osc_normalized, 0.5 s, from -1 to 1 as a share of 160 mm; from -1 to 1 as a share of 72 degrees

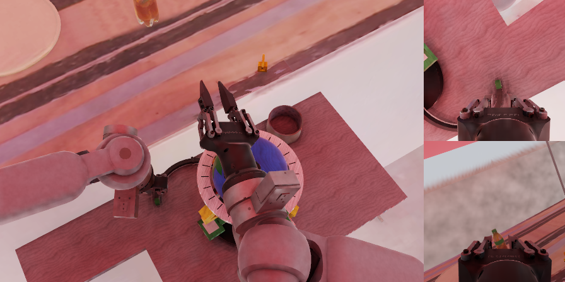R 503 104 279, 90 44 -4, 39 -83 -40, 30. L 436 220 -84, 19 -7 -98, -12 99 -9, 29. Camera 99 29 882, 45 8 -89, 18 -98 0

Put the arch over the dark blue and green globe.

[-0.021, -0.065, -0.026, -0.004, -0.011, -0.008, 0.42, -0.046, 0.028, 0.054, 0.000, 0.000, 0.000, 1.00]
